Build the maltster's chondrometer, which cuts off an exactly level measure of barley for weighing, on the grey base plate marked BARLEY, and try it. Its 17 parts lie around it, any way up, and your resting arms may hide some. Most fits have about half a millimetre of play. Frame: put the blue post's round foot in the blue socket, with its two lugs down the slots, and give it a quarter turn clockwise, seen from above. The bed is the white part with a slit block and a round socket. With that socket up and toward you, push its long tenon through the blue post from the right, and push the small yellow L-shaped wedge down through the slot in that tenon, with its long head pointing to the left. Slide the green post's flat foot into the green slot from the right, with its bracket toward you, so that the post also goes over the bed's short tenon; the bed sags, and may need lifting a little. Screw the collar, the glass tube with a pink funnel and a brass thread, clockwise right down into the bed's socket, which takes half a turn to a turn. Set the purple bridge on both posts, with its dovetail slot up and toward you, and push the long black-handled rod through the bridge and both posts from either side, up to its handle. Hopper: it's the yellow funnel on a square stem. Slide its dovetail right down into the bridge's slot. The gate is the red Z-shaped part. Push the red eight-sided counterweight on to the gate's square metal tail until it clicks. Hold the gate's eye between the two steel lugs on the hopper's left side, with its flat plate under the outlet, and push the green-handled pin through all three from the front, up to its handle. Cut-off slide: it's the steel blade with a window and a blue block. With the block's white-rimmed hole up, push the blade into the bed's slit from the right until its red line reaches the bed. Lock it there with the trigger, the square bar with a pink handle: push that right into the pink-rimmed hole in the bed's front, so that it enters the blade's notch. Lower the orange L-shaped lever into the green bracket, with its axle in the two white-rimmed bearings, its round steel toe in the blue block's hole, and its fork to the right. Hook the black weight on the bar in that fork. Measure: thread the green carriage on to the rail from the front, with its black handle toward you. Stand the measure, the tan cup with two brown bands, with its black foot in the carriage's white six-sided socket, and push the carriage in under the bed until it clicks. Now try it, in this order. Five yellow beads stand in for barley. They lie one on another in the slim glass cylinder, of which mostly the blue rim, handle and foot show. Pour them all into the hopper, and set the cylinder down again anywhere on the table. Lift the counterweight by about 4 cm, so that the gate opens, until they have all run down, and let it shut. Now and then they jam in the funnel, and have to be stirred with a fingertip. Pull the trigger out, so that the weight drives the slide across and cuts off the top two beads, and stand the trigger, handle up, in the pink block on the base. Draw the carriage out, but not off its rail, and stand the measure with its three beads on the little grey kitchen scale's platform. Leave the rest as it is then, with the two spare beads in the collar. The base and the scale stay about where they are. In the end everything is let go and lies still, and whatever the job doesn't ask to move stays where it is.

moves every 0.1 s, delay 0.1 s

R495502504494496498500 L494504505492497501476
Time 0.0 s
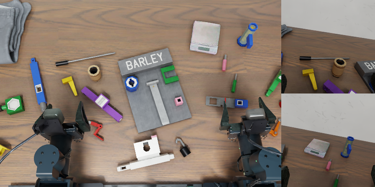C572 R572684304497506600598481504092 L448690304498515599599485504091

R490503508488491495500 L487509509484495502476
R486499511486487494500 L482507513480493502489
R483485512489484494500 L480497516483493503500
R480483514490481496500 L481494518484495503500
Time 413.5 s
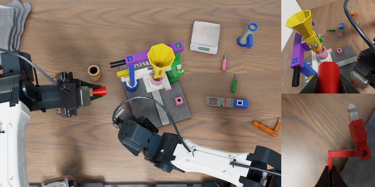C572 R495715291459576550569490572003 L481660302589540522506536407022

R526471506512505503498 L519504496496509504490
R530471502512505502498 L522503496496510505490
R536468500514505502498 L528502495497513505490
R526472501511504502498 L520503496496509504490
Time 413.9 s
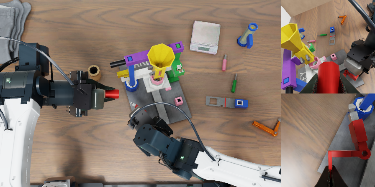C572 R506706292460568562574485565003 L490659299589544509491537408022

R527474499511504500498 L520504496496509505490
R531475496512504498498 L523504496497510505490
R536470493514504499498 L528503494498513506490
R525474496512503500498 L520504496497509505490
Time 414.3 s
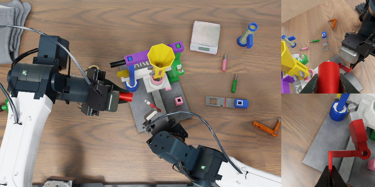C572 R514701291463562569577479560003 L497658297588548499479538410022

R525474494512502498498 L521505497498508505490
R528475491513502495498 L524504496499509505490
R532469488515502496498 L528503494499511506490
R531464489518501495498 L529504495499510506490
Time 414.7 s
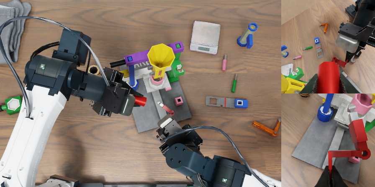C572 R523694287465555576577471557003 L505657294585551489466539414022

R529464489518500493498 L527505496499509506490
R523470492516501493498 L521506498499506505490
R517469494515500494498 L518508499499504504490
R513466495514499496498 L516509499498502503490
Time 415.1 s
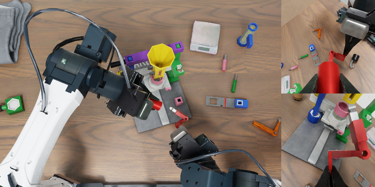C572 R530688283467547582572457554003 L512656292582554482457540419022

R510464495513499498498 L515509499498502503490
R505462496512499500498 L512510500497500503490
R503465497510499500498 L511511500496500503490
R503468498508499501498 L509511500496499503490
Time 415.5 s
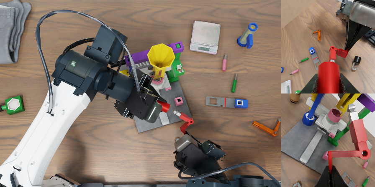C572 R532682280466540585568447551003 L517656291582555481455541421022

R503472498507499501498 L508512500496499503490
R502473498506498501498 L505512500495499503490
R501473497506498501498 L503513499495499503490
R500473497506498501498 L502513500495499503490
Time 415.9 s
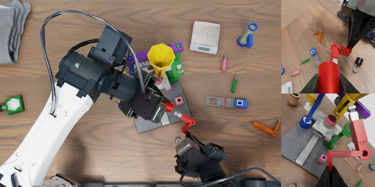C572 R533679279465537586566444550003 L518656291582555482455541421022

R500476498505499502498 L502513500495499503490
R501479500504500502498 L501513499495500503490
R501482500503500502498 L501513499496500503490
R501483500502500502498 L501512500496500503490
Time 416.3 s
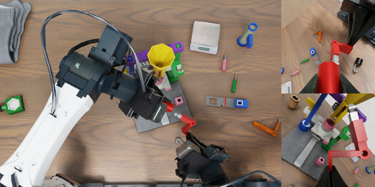C572 R533677279465535587565443549003 L518657291581555481455540420022

R501484500 L501510500497500502490
R501484500502500503498 L500505501
R500488500 L500502500
R501493500
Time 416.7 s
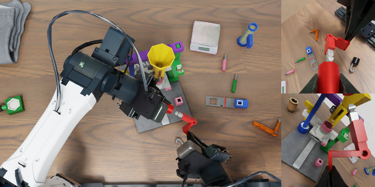C572 R533674279464533587566443548003 L518659291580556480454537419022

R501496500
R501498500
hold
hold
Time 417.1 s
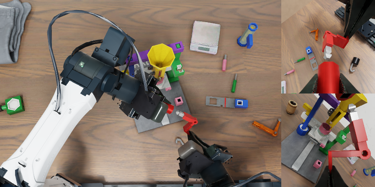C572 R533673279464532588567443548003 L518659291580556480454537419022

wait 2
L501500500507503498490
L503499500513505495490
L503499498518507494490
L501495495521509493490
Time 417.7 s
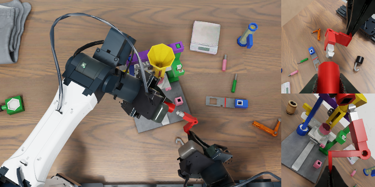C572 R533673279464532588567443548003 L520661293582555482452546425022

L500491494524509492490
L500490494525510491490
L501493493518507494490
L502495493511504497490
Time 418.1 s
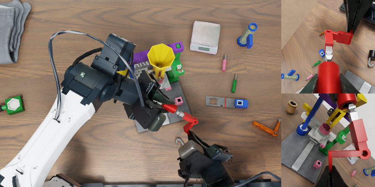C572 R533673279464532588567443548003 L521661292584552486451563440022

L502495495506502499490
L500495496504501499490
L499494496503501499490
L499494496503501499490
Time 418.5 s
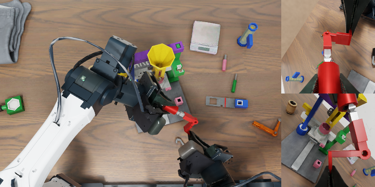C572 R533673279464532588567443548003 L521661292584552486451565442022

L499494496503501499490
L499494496503501499490
L499494496
L499495497
L499497499
hold
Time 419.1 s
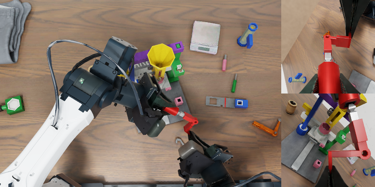C572 R533673279464532588567443548003 L521659291585552487451567444022

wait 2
L501500500
L502501499
L503501499
L503501498
L504503498
L506503497
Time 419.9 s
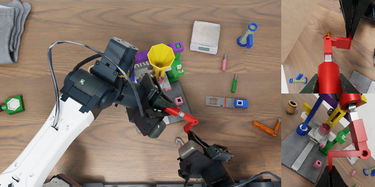C572 R533673279464532588567443548003 L522659290585552487450567445022

L505503498
L503501498
L501501498
L502501498
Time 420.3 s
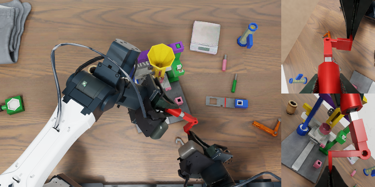C572 R533673279464532588567443548003 L523660290584552487450567445022

L501500499
hold
hold
hold
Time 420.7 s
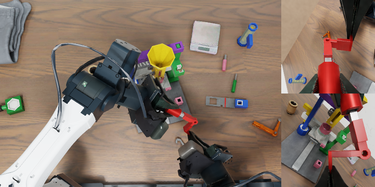C572 R533673279464532587567443548003 L523660290584552487450567444022

R498499500500499500498 L503501497499500499490
R497498499 L505502495499501499490
R496498499499498501498 L505503494498501499490
R495498498 L505503494497502499490
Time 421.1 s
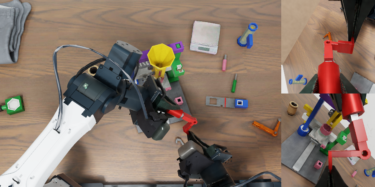C572 R532672279463532587567444549003 L524660289585551487451567444022

R494497498499497502498 L506504492496503500490
R493496498499497502498 L507504492496503500490
R493496497499497502498 L508504491496503499490
R492496497498496503498 L510505489496504499490
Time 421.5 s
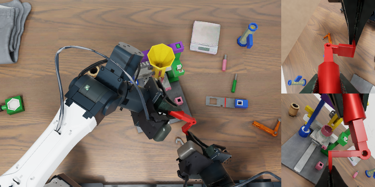C572 R532672279463532587567444549003 L525660289585550487452567444022

R492496496498496503498 L509506489496504500490
R492496496498496502498 L508507489496505500490
R492497496498496502498 L508507489495505500490
R491497496498495502498 L508507489496506500490
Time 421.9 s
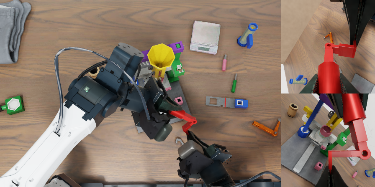C572 R532672279463531587568445549003 L525660289586550488453567443022

R491497496498495502498 L508507489496506500490
R491497496498495502498 L508507489496506500490
R491497496498496502498 L508507489496506500490
R492497496498496502498 L508507489496506500490
R491497496498496502498 L508507489496506500490
R491497495498496502498 L508507489496506500490
R491497495498496502498 L508507489496506500490
R491497496498496502498 L508507489496506500490
R491497496498496502498 L508507489496506500490
R493498497498497502498 L506506491496504500490
R495498498499497502498 L504505494497503500490
R496498499499498501498 L503504496498502500490
R497499499 L503504496498502500490
